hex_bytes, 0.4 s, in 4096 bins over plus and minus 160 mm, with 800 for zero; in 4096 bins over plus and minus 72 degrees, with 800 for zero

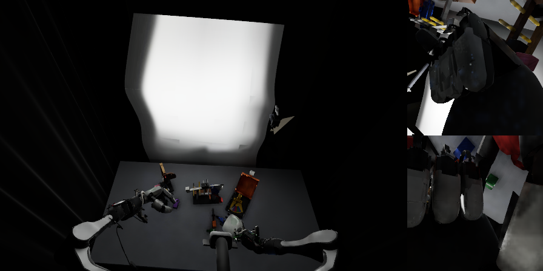R 202 1149 383, -1 100 -3, 66 -2 -75, 22, tips 31 99 74, 33 50 79, 25 75 10, 40 75 -2, 55 74 -17. L -123 998 456, 99 -13 -11, 15 46 88, 44, tips 33 -109 71, 34 -39 74, 16 -73 11, 30 -72 -4, 44 -72 -18. Camera 1166, 2 73 68, 100 -3 0

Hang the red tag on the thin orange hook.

7847437858CB8136ABED18008008008008008008008008008008008008008008008008008008008008008DA800800800800800800800800800800800800800800800
